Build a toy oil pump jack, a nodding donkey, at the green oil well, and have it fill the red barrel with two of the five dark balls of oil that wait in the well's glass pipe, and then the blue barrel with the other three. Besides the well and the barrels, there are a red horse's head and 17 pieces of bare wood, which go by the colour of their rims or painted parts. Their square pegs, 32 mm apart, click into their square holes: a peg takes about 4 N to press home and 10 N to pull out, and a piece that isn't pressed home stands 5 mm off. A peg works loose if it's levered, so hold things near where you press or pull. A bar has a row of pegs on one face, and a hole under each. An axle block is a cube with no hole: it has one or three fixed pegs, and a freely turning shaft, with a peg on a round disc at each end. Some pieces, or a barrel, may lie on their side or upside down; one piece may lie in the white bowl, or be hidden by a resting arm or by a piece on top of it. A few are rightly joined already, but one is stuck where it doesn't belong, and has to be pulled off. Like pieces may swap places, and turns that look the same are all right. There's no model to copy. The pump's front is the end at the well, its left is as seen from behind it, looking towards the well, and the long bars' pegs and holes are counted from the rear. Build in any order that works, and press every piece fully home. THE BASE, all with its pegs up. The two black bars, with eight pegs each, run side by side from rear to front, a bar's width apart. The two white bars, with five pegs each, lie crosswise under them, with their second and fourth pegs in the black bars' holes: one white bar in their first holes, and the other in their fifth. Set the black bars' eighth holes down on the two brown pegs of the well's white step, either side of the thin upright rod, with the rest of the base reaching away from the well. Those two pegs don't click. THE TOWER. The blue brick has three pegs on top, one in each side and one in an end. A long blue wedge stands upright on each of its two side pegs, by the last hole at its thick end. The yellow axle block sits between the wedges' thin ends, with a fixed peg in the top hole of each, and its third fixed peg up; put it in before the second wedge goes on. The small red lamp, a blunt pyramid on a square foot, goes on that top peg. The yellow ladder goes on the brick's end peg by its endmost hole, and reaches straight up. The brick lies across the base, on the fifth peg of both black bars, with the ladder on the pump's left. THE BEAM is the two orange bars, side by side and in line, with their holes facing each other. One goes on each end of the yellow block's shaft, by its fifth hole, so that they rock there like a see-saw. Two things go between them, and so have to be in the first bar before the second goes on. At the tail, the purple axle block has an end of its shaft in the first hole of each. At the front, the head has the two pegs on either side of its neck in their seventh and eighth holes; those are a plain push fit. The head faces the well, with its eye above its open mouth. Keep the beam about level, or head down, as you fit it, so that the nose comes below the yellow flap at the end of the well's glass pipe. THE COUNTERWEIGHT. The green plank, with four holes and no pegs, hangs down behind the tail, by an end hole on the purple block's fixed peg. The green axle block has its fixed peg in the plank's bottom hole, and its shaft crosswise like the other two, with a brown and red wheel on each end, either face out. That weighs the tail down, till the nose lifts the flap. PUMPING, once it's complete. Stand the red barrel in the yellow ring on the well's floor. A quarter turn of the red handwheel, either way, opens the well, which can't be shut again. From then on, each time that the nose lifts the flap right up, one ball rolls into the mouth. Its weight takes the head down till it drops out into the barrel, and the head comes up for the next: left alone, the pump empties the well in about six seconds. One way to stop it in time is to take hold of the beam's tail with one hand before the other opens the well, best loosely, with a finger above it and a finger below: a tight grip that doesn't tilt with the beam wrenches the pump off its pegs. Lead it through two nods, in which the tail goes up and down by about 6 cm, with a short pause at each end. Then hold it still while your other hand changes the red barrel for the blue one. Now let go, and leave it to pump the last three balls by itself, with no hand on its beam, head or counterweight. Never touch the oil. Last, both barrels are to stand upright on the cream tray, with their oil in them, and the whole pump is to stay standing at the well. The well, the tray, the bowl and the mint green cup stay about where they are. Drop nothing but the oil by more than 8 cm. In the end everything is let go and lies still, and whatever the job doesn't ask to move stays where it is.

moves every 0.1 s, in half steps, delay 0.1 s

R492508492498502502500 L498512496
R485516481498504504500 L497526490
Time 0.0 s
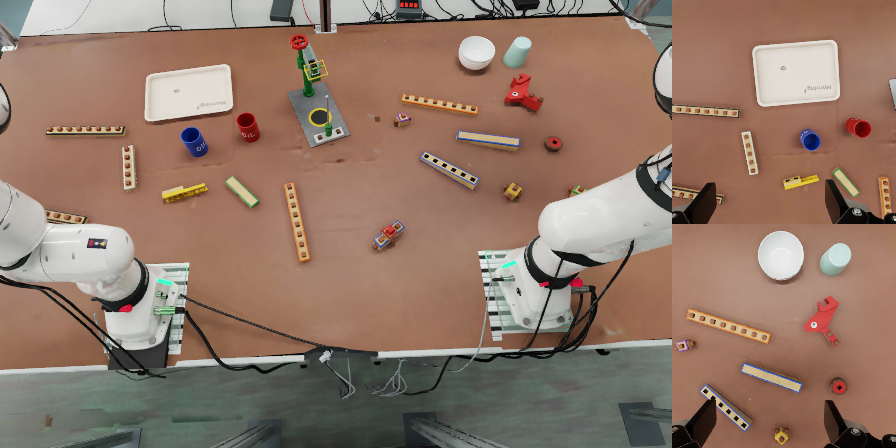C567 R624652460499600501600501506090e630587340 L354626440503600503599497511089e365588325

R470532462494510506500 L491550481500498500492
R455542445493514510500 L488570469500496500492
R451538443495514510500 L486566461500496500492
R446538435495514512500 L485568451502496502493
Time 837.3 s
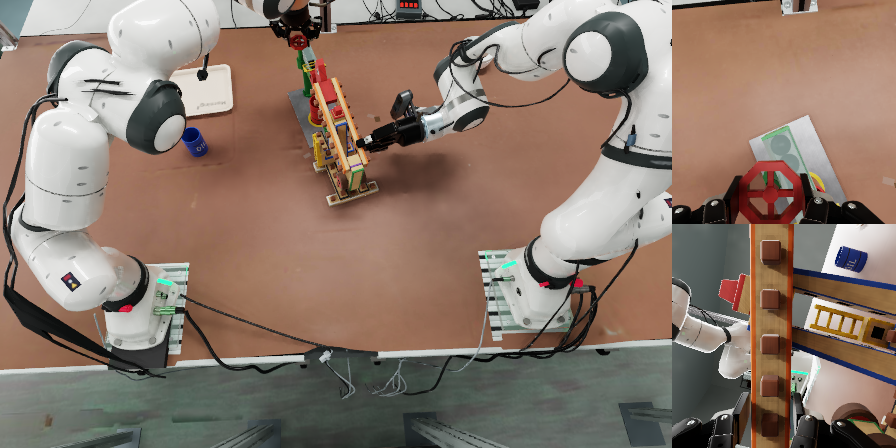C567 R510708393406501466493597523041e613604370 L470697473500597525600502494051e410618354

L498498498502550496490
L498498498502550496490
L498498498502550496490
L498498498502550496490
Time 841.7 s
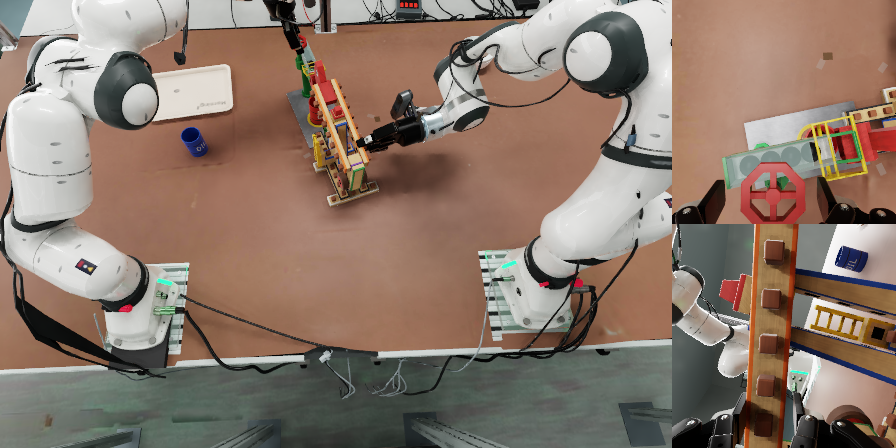C567 R510708393406501466492597523041e613604370 L471697472526596504518500402078e397619363

L494496502
R500500500498500498500 L494486498
R500496498494500498500 L494476496
R500488498486500495500 L494456494500502502500
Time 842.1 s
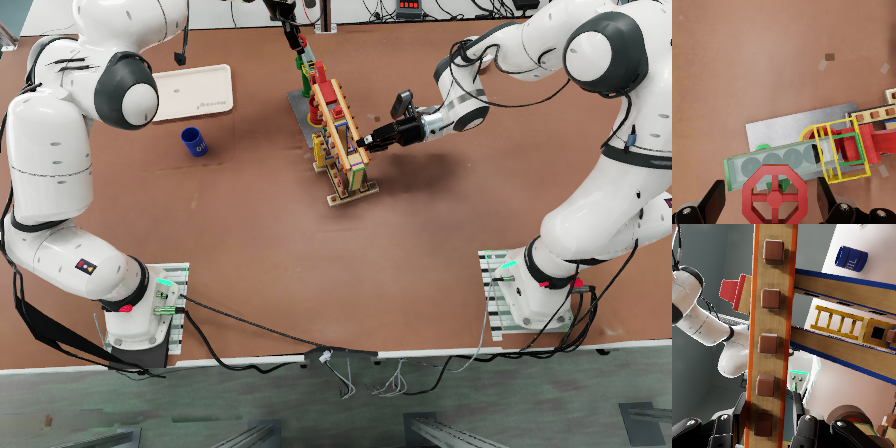C567 R510708393406501466493597522041e613604370 L471697473526596505519500402078e397619363

R500482496478500493500 L494436492
R502472496471500488500 L494424492
R502464498467500488500 L495418490
R502460500465500488500 L492430492
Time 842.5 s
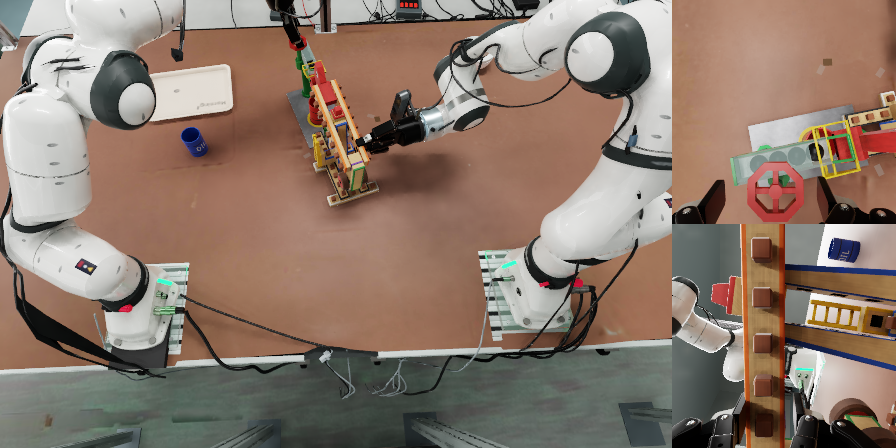C567 R510707393406501465497599510041e613604369 L471690473527596506518501402078e397617362

R502458500463500488500 L492444494
R504460502465502488500 L492466496
R504462502467502490500 L494482498
R504468502474502492500 L494492498
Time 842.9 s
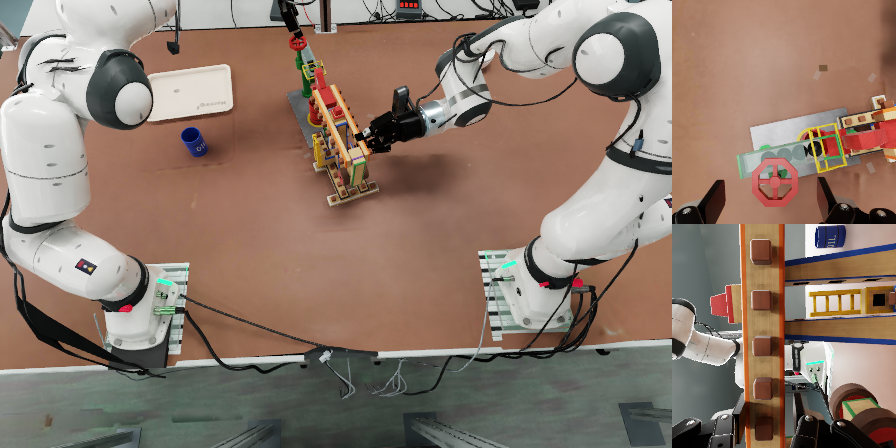C567 R510703393406502465505600492041e614601366 L471682472527596506518501402078e397616361

R504474504480502495500 L494494498
R502480504488502499500 L494494498
R502484504494502502500 L494494498
R502488504 L496494500
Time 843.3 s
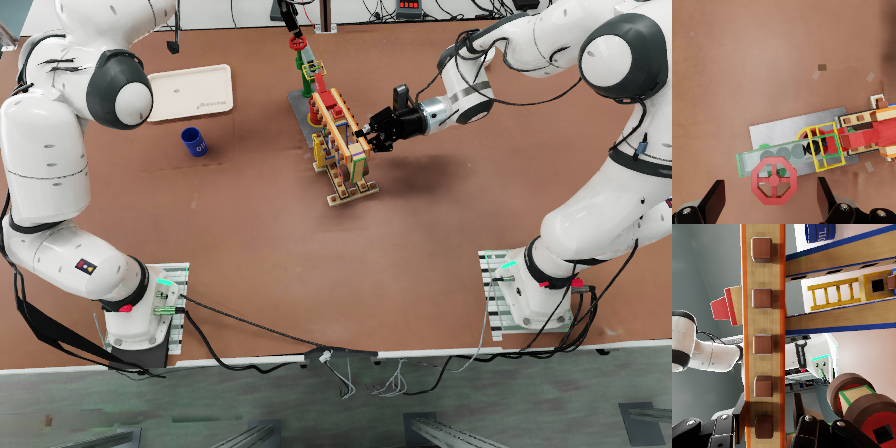C567 R510700392406502465509598483041e614599364 L471682472527596505518500402078e397616361

R502488504 L498496502
R502488506
R502486506 L500504504
R502486506 L500506504
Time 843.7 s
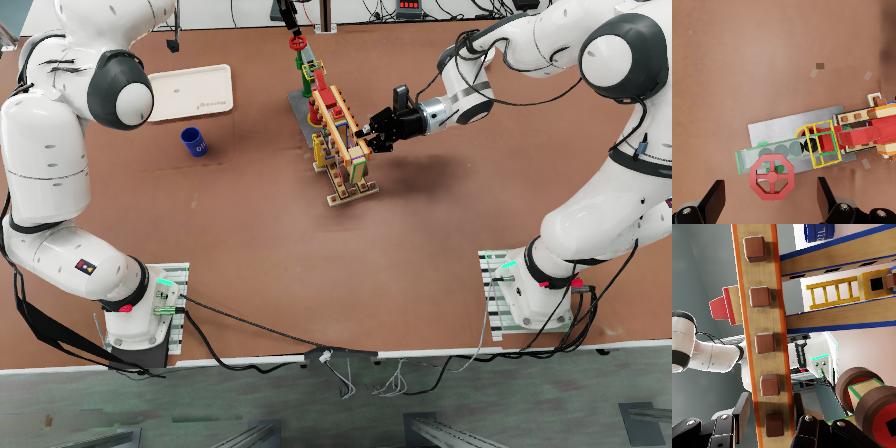C567 R510700392406502465509598482041e614599364 L471681471526596505518500402078e397616361

R502488506 L500506504
R502492504502502504500 L500506504
R500498502506502506500 L500504504
R500508500516500509500 L500502504
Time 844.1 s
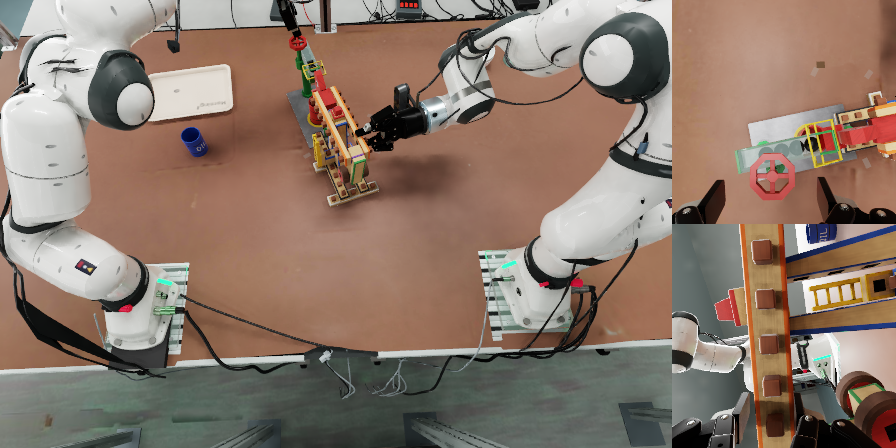C567 R510699393406502465508598482041e615599364 L471681471525597505518500402078e397616361

R500516498523500511500
R500526498533500514500
R500534498537500516500
R498542500539500516500
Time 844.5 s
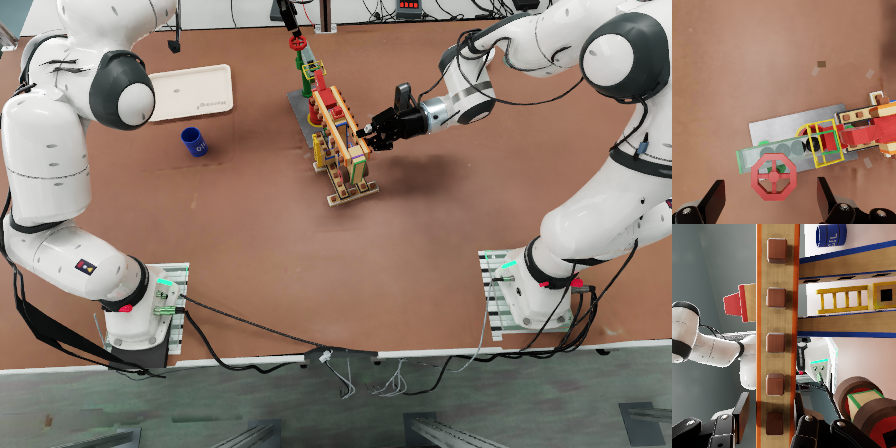C567 R511700392406502465504600493041e615599364 L471681472525597505518500402078e397617361

R496546504535500516500
R496548506531500514500
R493548510527500512500
R493548512527500512500
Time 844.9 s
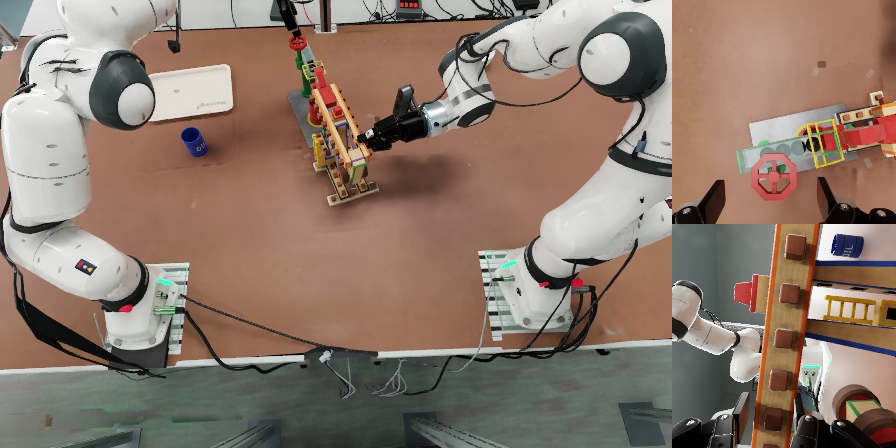C567 R511702391406501465497599510041e615600365 L471681472525597505518500402078e397617361

R491544514523500509500
R491542516520500507500
R491540516518500507500
R491538516514500505500
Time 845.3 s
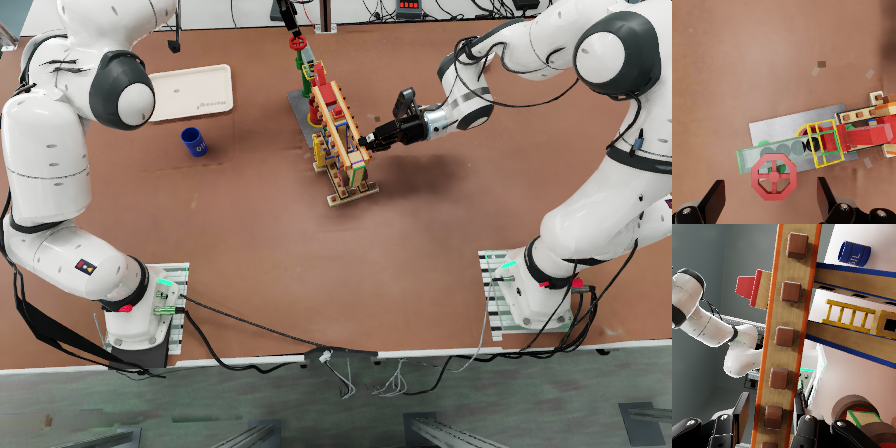C567 R511704391406501466493598520041e614602367 L471681472525597505518500402078e397617361

R491534516510500505500
R491532516506500502500
R491530514
R491530514
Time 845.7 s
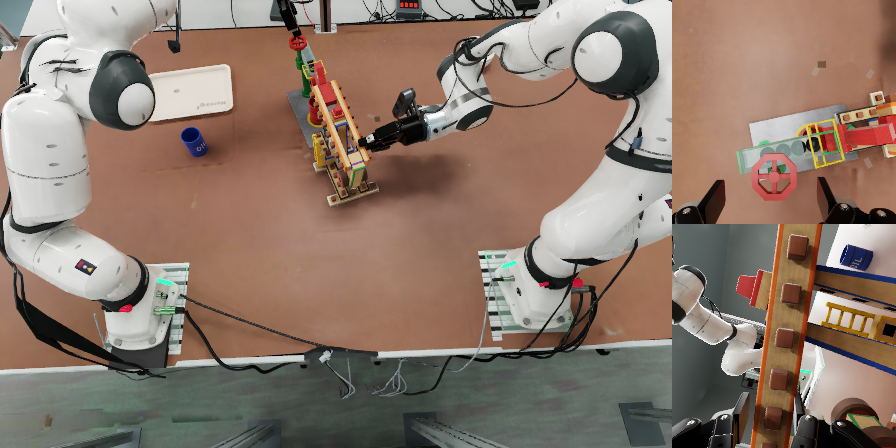C567 R511705392406501466492597523041e614602368 L471681472525597505518500402078e397617361

R491530514
R491530510
R494526506
R494518500
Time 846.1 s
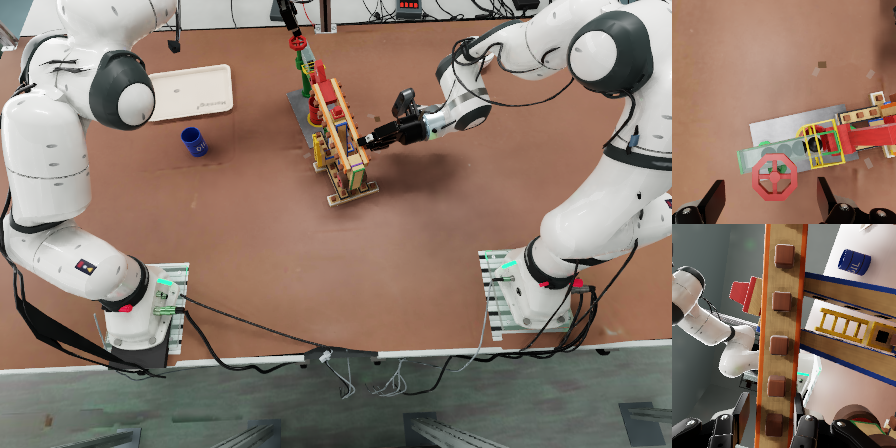C567 R511707394406500467492597525041e614604369 L471681472525597505518500402078e397617361

R496508496
R498498494
R500496494
R500496494
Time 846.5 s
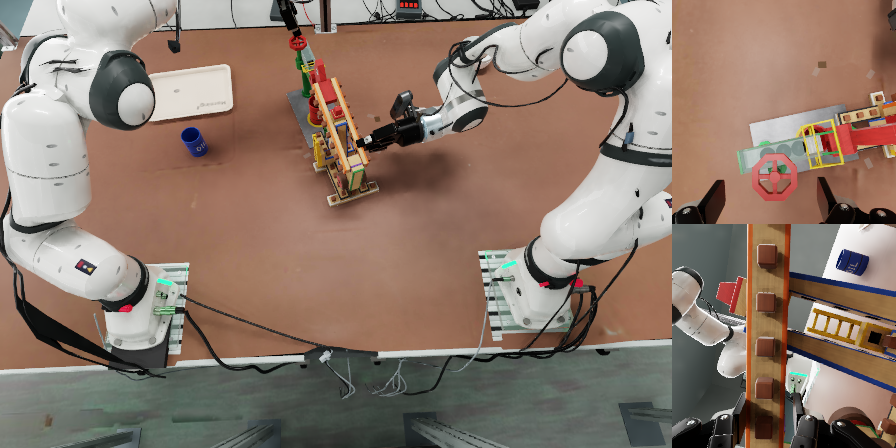C567 R510709394406500466491597524041e613606372 L471681472525597505518500402078e397617361

R502496494
R504496496
R504496496
R504496498
R504496498
R504496498
R504496498
R504496498
R504496498
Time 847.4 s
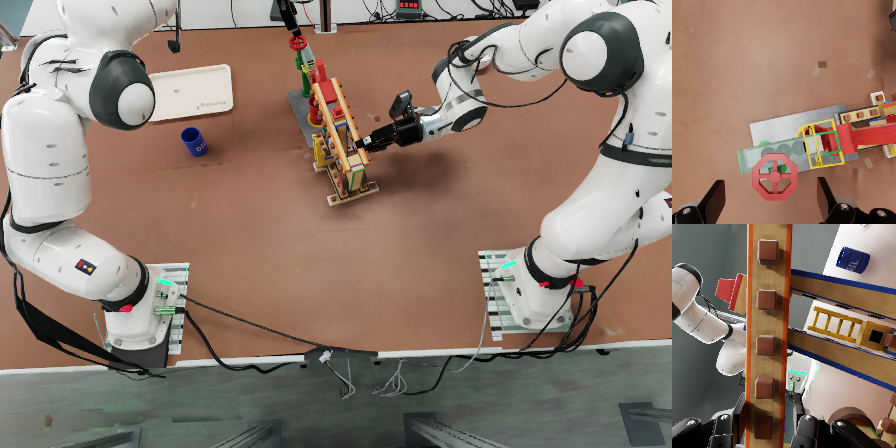C567 R510709394406500465491596525041e612606371 L470681472525597505518500402078e397617361

R504496498
R502496498
hold
hold
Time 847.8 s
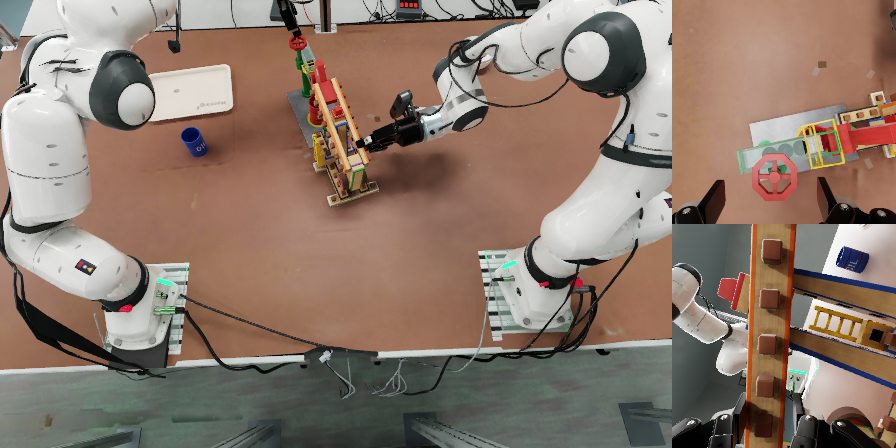C567 R510709393406501465492596525041e613605371 L471682472525597505518500402078e397617361

hold
hold
R500498500496500500500
R500494500492500498500
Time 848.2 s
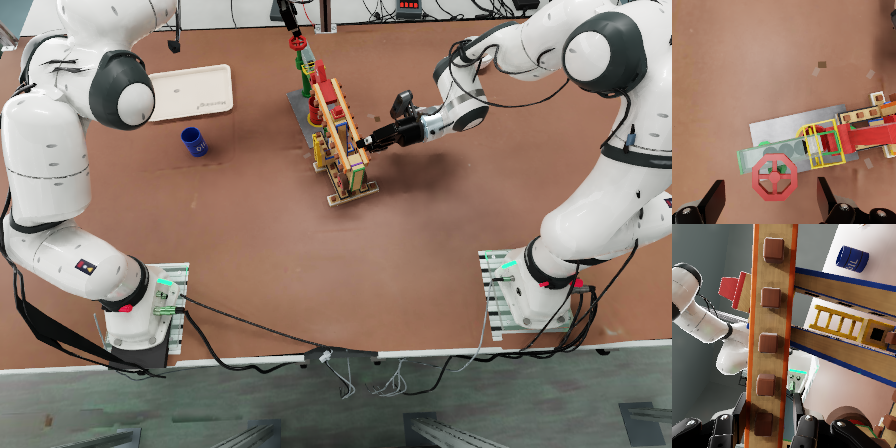C567 R510709393406501465492597525041e613605370 L471682472525597505518500402078e397617361

R500488498484500495500
R500480498478500493500
R500470498471500490500
R500464496465500488500
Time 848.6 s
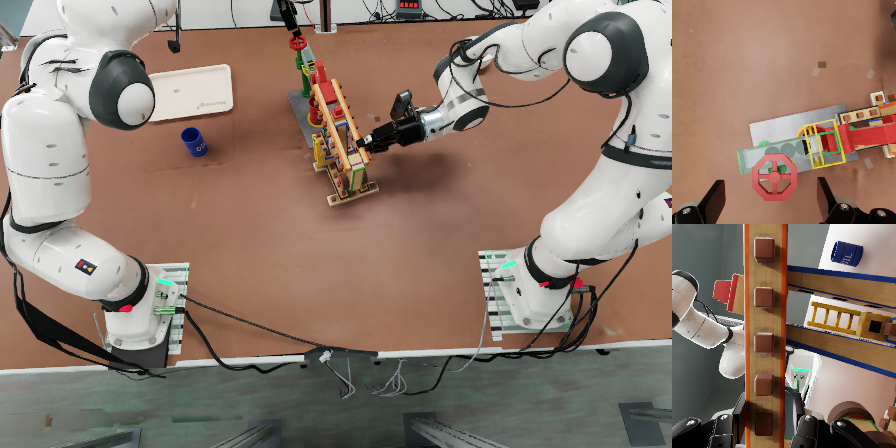C567 R510708393406501465495599516041e613604370 L471682472525597505518500402078e397617361

R500458496463502488500
R500456496461502488500
R498458498463502490500
R496460500464502492500
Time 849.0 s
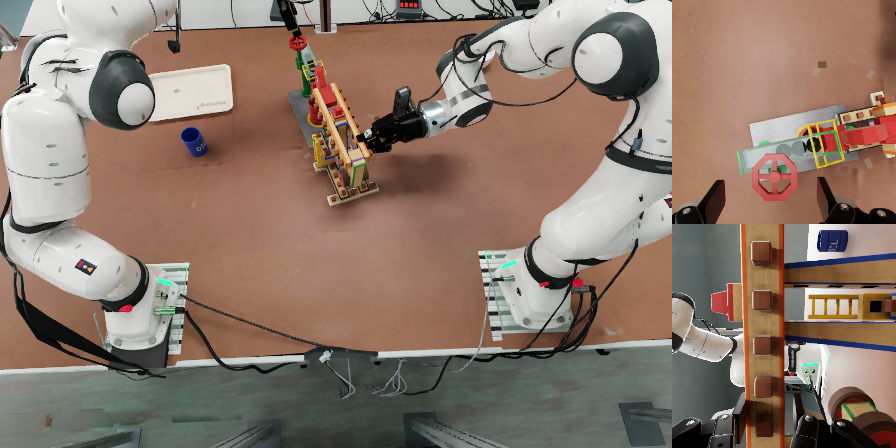C567 R511704393406503465504600497041e614601366 L471682472525597505518500402078e397617361

R496468500472502494500
R496474502478502497500
R496480502486502501500
R496484502492502504500
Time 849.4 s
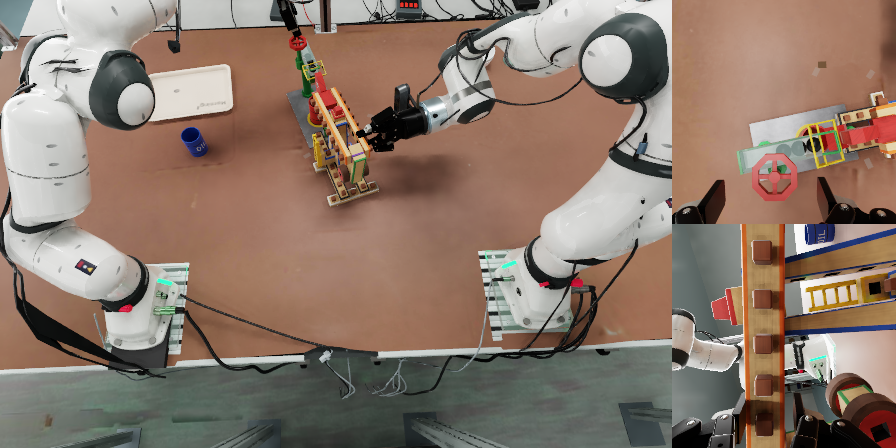C567 R511701393406503465510598484041e614599363 L471682472525597505518500402078e397617361

R496486502496502506500
R496486502498502506500
R494486502498502506500
R494486504498502506500
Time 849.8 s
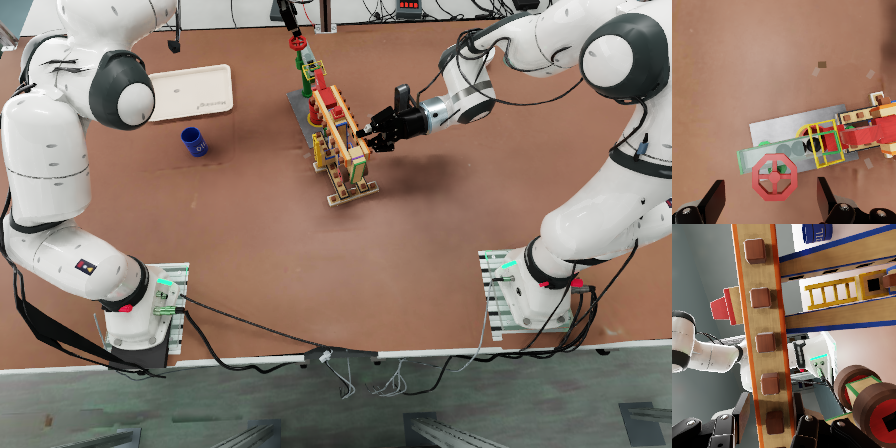C567 R511700393407503465510598482041e614599363 L471682472525597505518500402078e397617361

R496490504
R496494506
R498500504504502504500
R498506502510502505500
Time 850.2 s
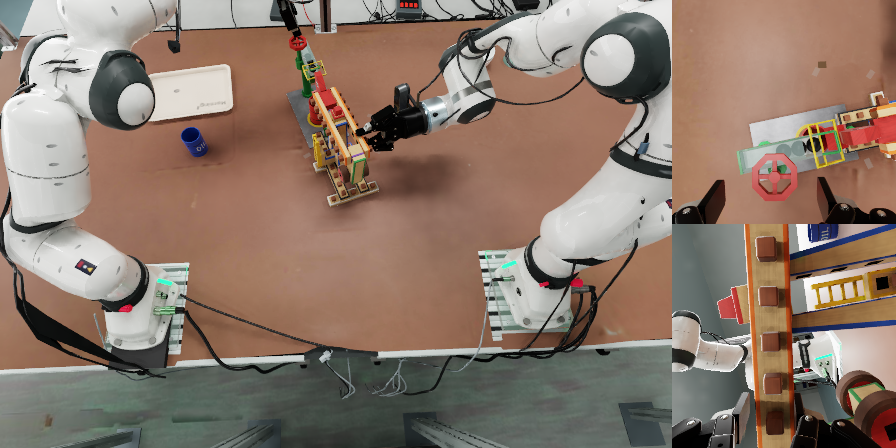C567 R510699393406501465508598481041e615599363 L471682472525597505518500402078e397617361

R500514500516500507500
R500520500521500509500
R500522500522500507500
R500526502520500507500
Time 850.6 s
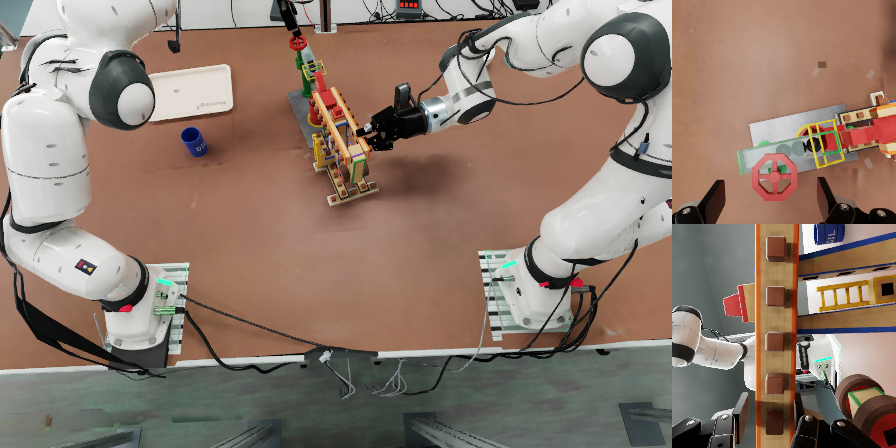C567 R510699392406501465505599487041e615599363 L471682472525597505518500402078e397617361

R500528502518500507500
R498528502514500505500
R498526504510500503500
R498524504506500502500
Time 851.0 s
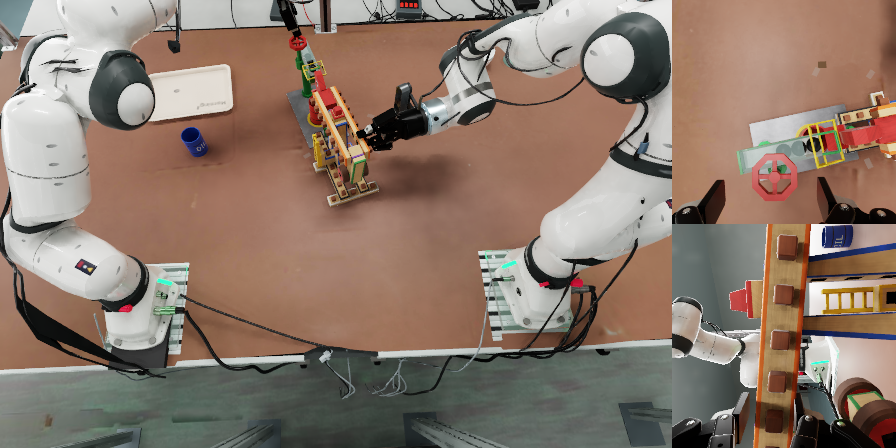C567 R511699392406501465503600494041e615599363 L471682472525597505518500402078e397617361

R498524504
R498524504
R498522506
R498518506
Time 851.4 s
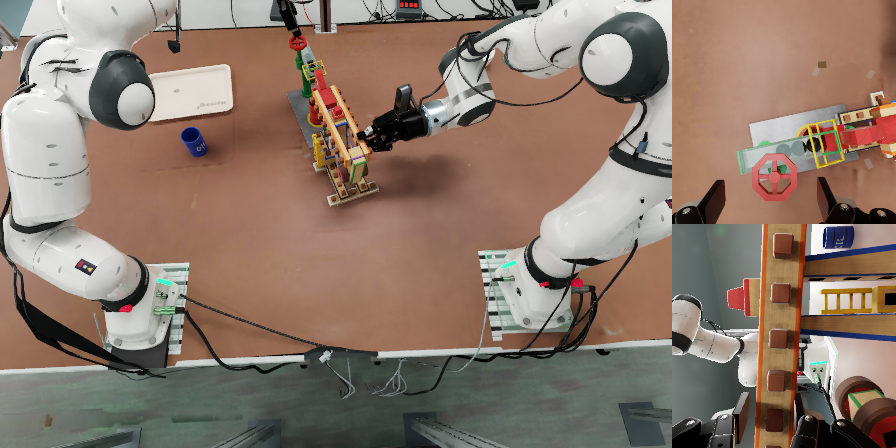C567 R511701392406500465502600496041e615600364 L471682472525597505518500402078e397617361

R496510508
R496504508
R498498506
R498496504
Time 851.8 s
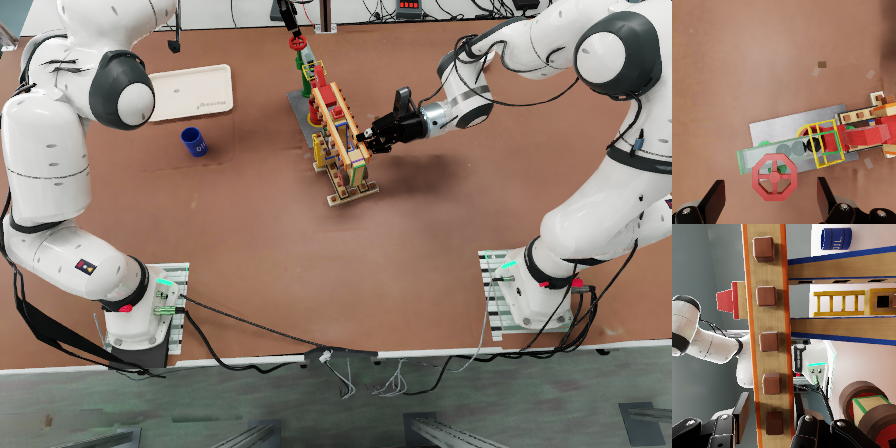C567 R510703392406500466501600496041e614601366 L471682472525597505518500402078e397617361

R500498500
hold
R502500496
R502500494
R502500494
R502500494
R502500494
R502500494
R502500494 L500486500500502498500
R502498494 L500472500
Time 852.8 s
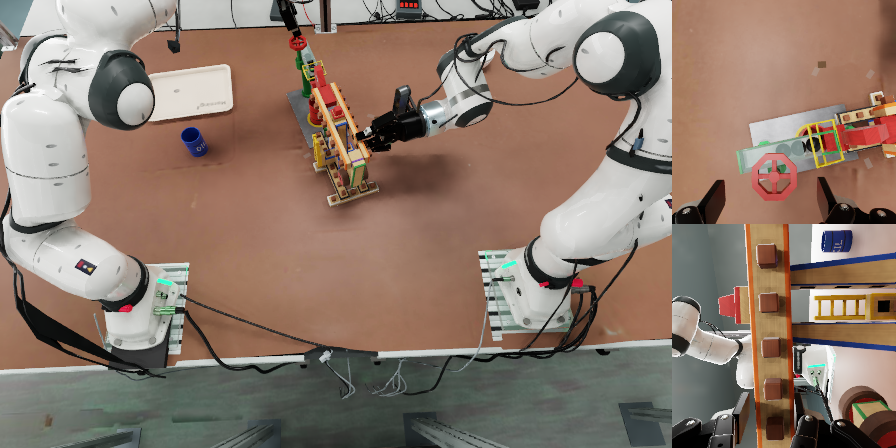C567 R510703393406500466501600497041e614601367 L470681472525597505518500402078e397616361

R502498494 L496456496500502492506
R502498496 L490446491501502486506
R502498496 L475474479499504478507
R502498496 L464508468500506470500
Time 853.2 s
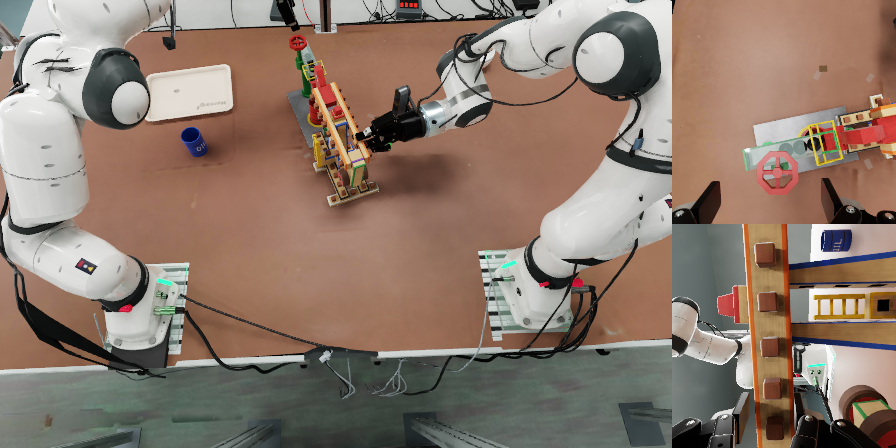C567 R510703393406500466501600497041e614601367 L470676472528596507518502402084e395614360

R502498496 L454546457500506466500
R502498498 L449570451500506466500
R502496498 L449580447500504468500
R502496498 L451578447500504468500
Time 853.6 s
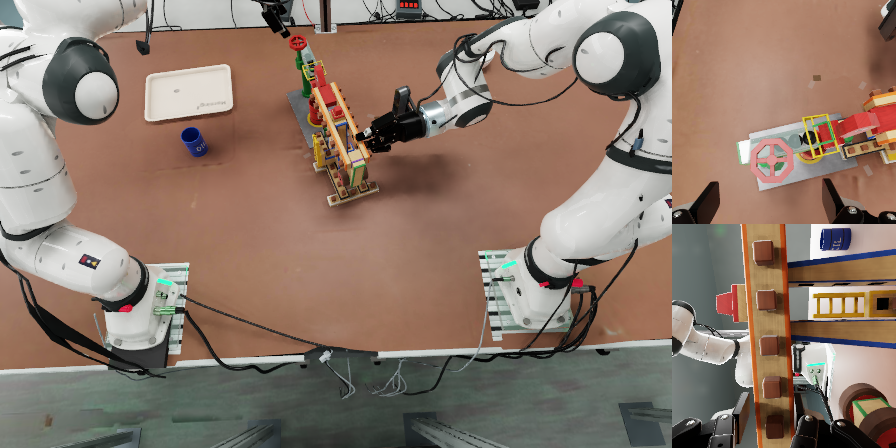C567 R510703393406500465502600496041e614601366 L463682469542591507515500401085e388606354

L455574451502502468500
L457568455502502468500
L456566459504502468500
L456564463504502468500
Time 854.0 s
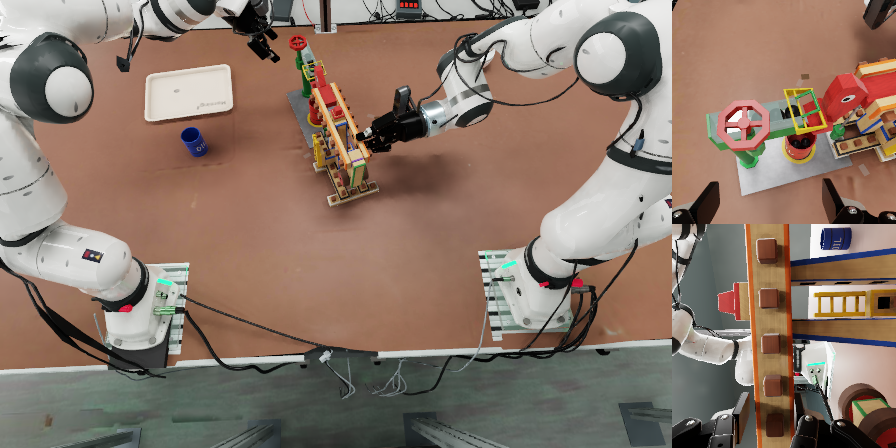C567 R510702392406501465502600497041e614601366 L456695462555584506513498401085e381601351

L456562469506502468500
L458560471506500468500
L459560476506500468500
L461558480506500468500
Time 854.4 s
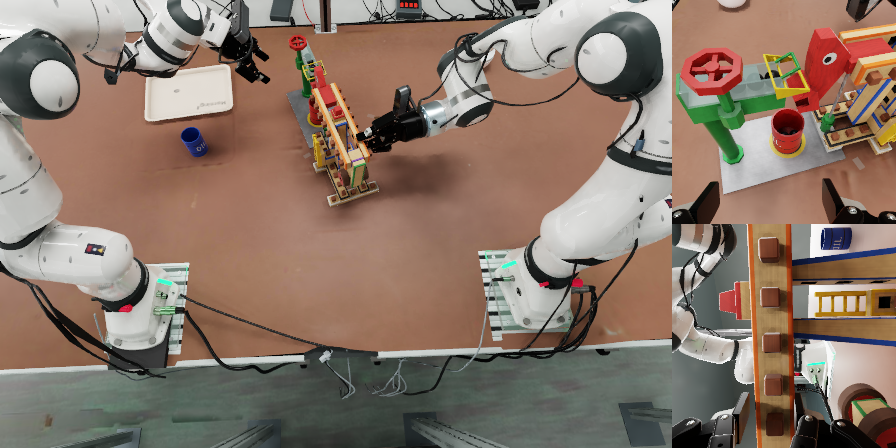C567 R510702392406501465502600497041e614601366 L449707456566575505511498401085e377600350

L477564485506500468500
L494572492506500466500
L510556503506498470500
L539554516504498474500
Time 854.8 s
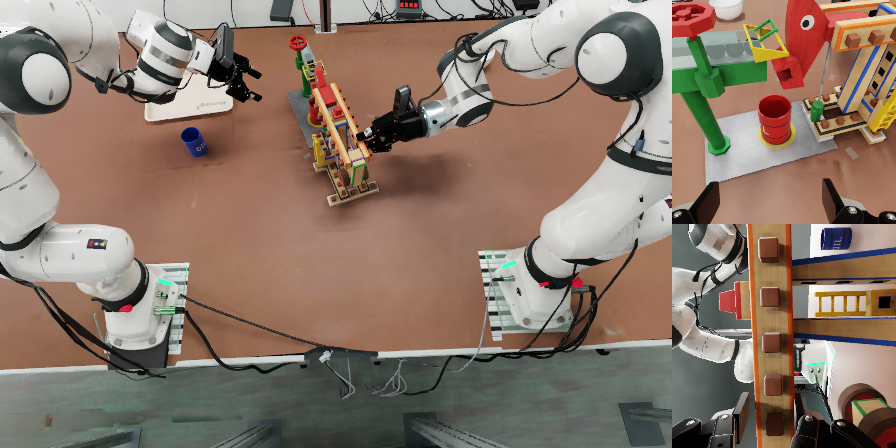C567 R510702392406501465502600497041e614601366 L443718449575566506509499400085e373601352

L565548526503498476500
L572540532503498478500
L584542543505498480500
L589546551505496482500
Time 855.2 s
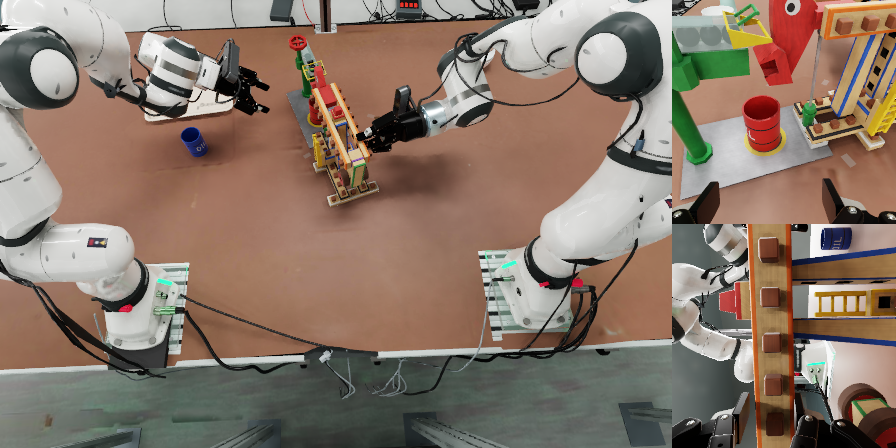C567 R510702392406501465502600497041e614601366 L449725446580560505507498400085e373606358

L593548556505494482500
L575538552505494486500
L567536552505494486500
L557530551505494486500
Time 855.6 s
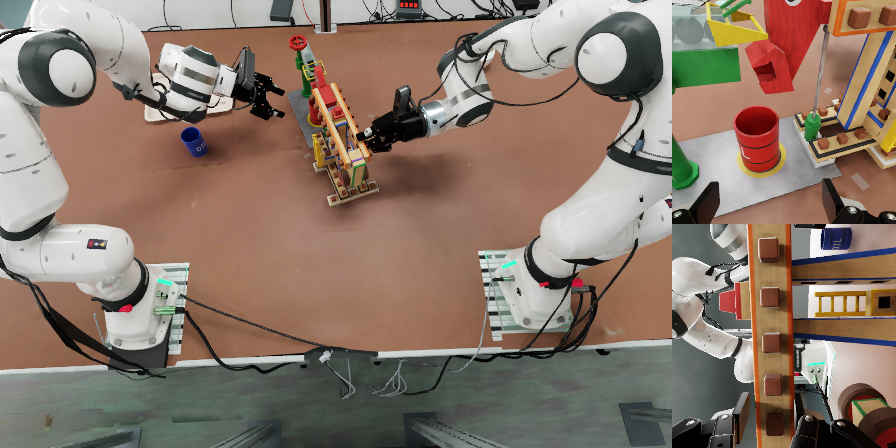C567 R510702392406501465502600497041e614601366 L460731447582557504506498400085e375611364

L553526551505492486500
L549526549505492488500
L545524545505492490500
L539520544505494490500
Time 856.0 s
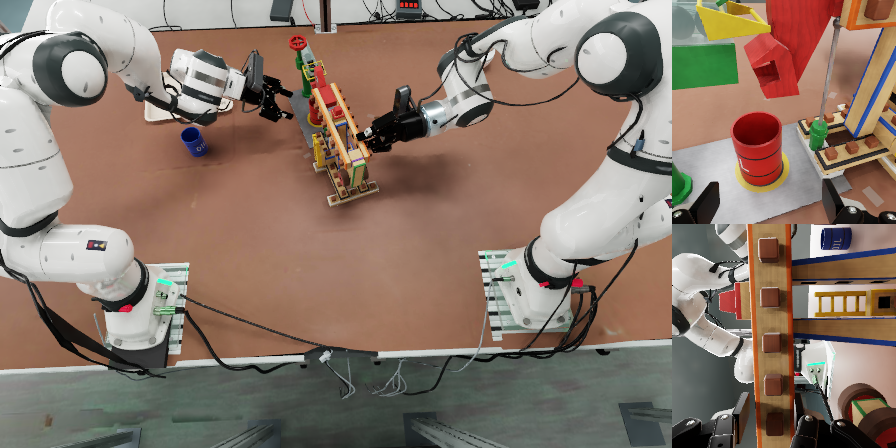C567 R510702392406501465502600497041e614601366 L466735448584554504506498400085e376616367

L536518542505494490500
L533516544505492490500
L532516542505492490500
L532518542505492490500
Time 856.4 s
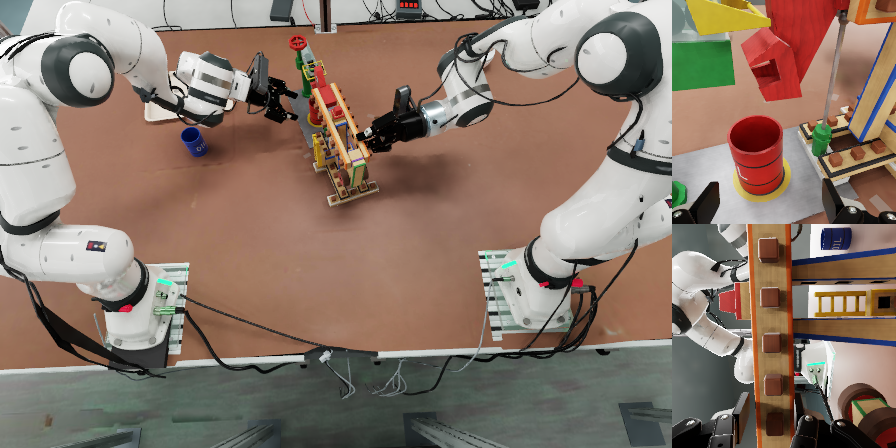C567 R510702392406501465502600497041e614601366 L469736449585553504506499400085e378618369

L530516540504492492500
L526514540502492492500
L522512539502492492500
L518508539502492492500
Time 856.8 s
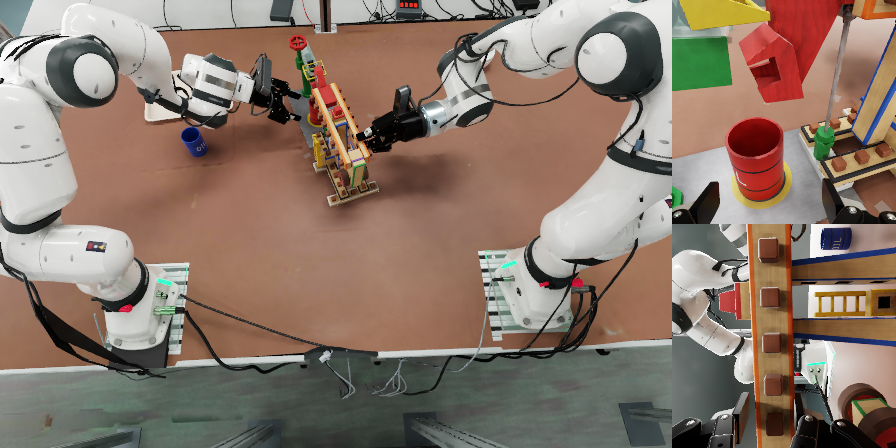C567 R510702392406501465502600497041e614601366 L471737449585553505506499400085e378620370

L516508539502492492500
L514508539502492492500
L514508537502492492500
L512508533504494494500
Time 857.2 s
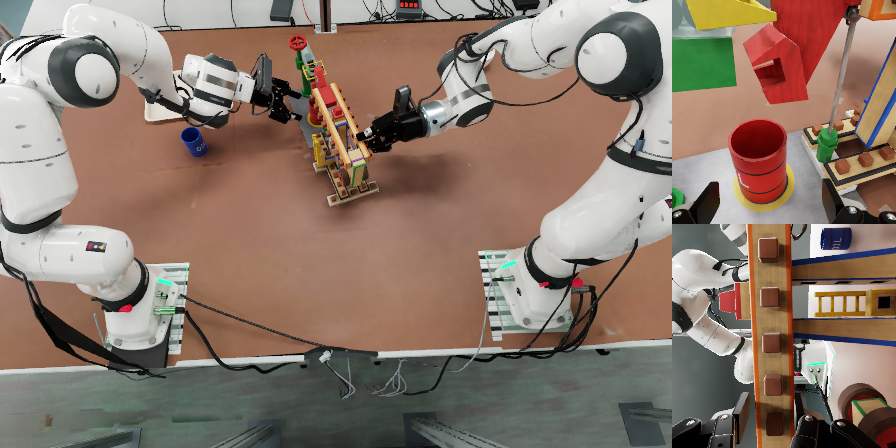C567 R510702392406501465502600497041e614601366 L472738451586551506507499400085e379620370

L509506525
L505502516
L502498508
L498494502
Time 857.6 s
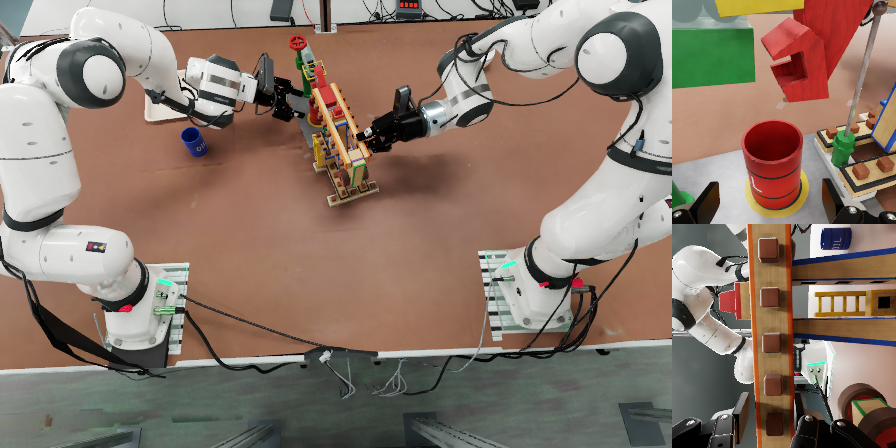C567 R510702392406501465502600497041e614601366 L473739454587549508509500400085e379624372

L496494498
L496496496
L496496496
L496496494
L496496494
L496496494
L496496496
L496496496
L504500494
L512504495
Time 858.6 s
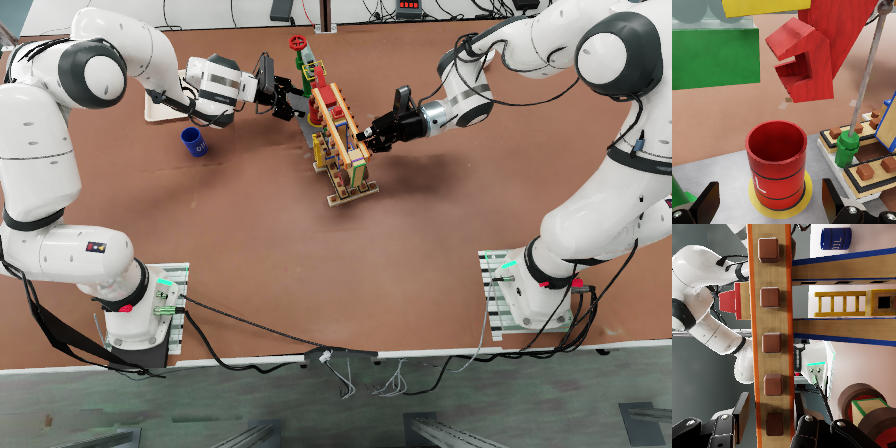C567 R510702392406501465502600497041e614601366 L473739455587549509510501400085e379624373

L526516496
L536524498
L534526502
L536528508
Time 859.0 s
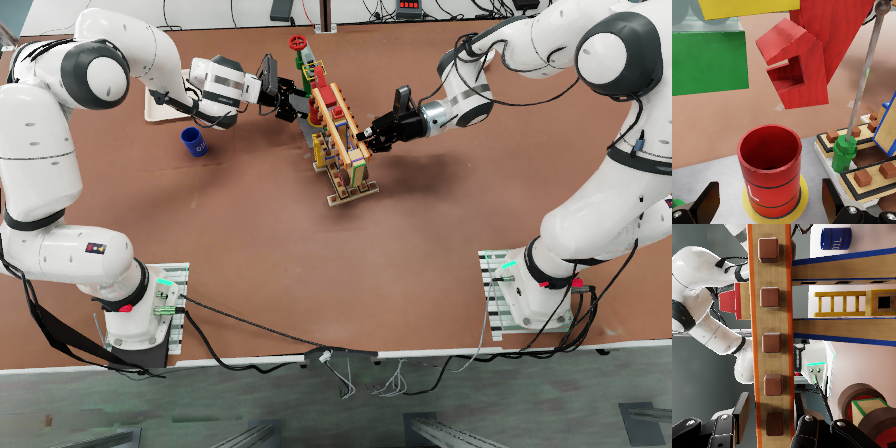C567 R510702392406501465502600497041e614601366 L476740453586550508509501400085e381624372

L533532514
L531532518
L529534520
L525530521
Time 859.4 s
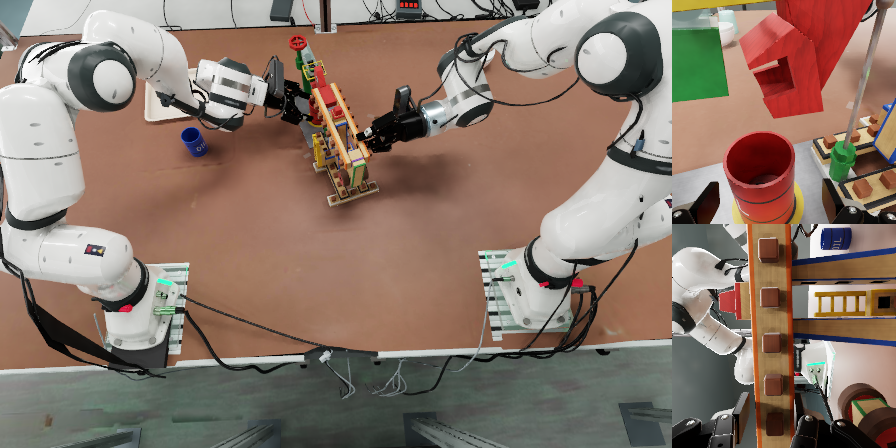C567 R510702392406501465502600497041e614601366 L480741452586551508509501400085e383625372

L523528521
L523528521
L523526519
L521526517
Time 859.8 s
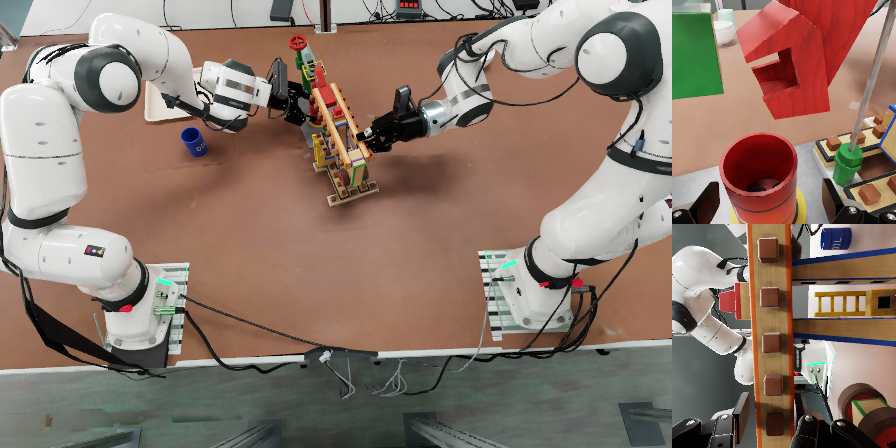C567 R511702392406501465502600497041e614601366 L482743453586551508509501400085e385627373

L519524517
L515522517
L511520517
L509518517
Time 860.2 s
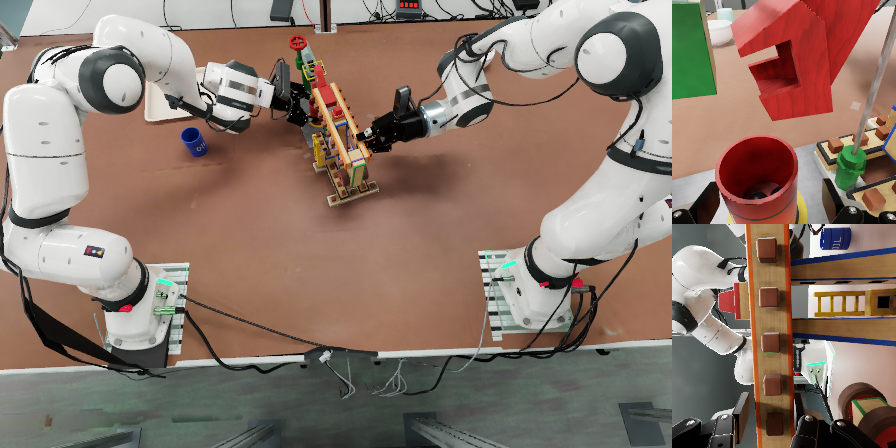C567 R511702392406501465502600497041e614601366 L484744453586551508508501400085e386628374

L509518517
L509516515
L507514510
L506506506
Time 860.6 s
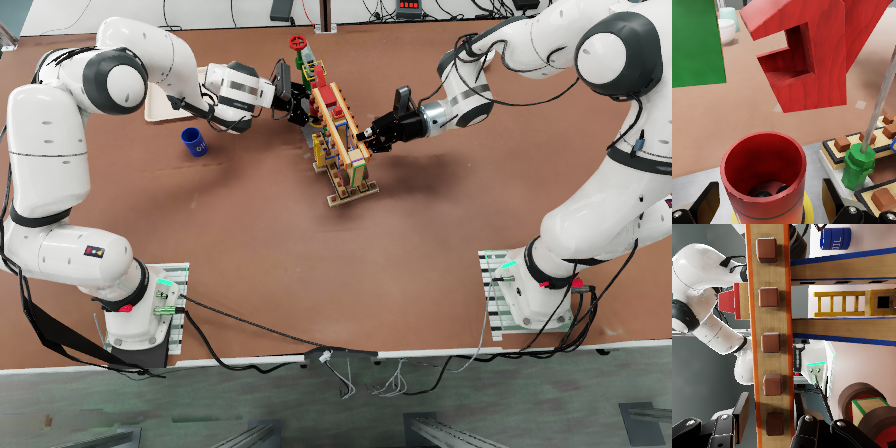C567 R511702392406501465502600497041e614601366 L484746454586550508509501400085e386630375

L504500502
L502494498
L500492496
L498494496
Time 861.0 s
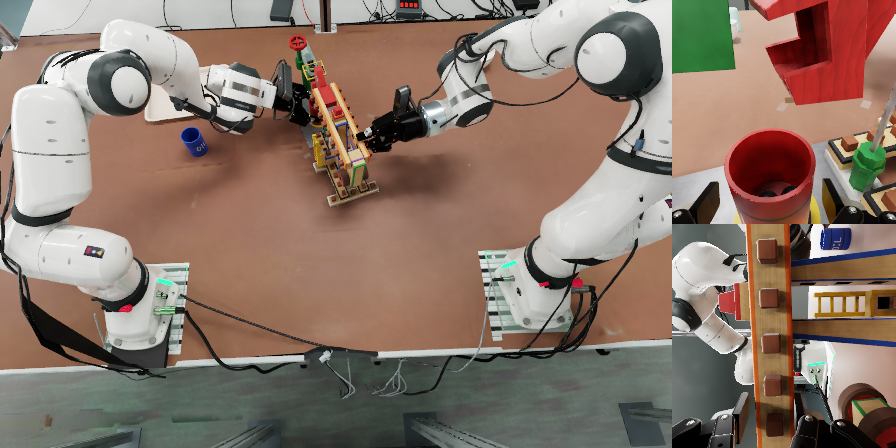C567 R510702393406501465502600497041e614601366 L485747456587549509510500400085e386632376

L496496496
L494496496
L494496496
L494496496
L494496496
L494496496
L496496496498500500460
L496496494498500500460
